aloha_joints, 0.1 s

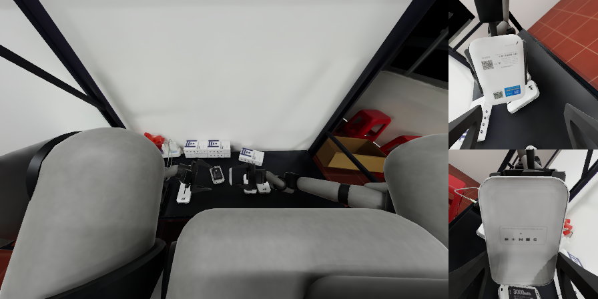R joints -20 51 -59 -99 -5 -51 -17, 348 25 157, 0 100 -1, 82 0 58, 62. L joints -26 72 -57 -100 1 -63 -30, 328 110 167, -11 -96 -27, -77 25 -59, 79. Torso joints 708. Base. Camera 62 62 608, 70 0 -72, 0 -100 0
[-0.450, 1.250, -1.001, -1.752, 0.013, -1.097, -0.524, 0.88, -0.342, 0.887, -1.036, -1.727, -0.090, -0.895, -0.292, 0.69, 0.708, 0.000, 0.000, 0.000]

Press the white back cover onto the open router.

[-0.391, 1.220, -0.999, -1.752, 0.028, -1.112, -0.438, 0.89, -0.342, 0.886, -1.037, -1.727, -0.090, -0.894, -0.291, 0.63, 0.708, 0.000, 0.000, -0.001]
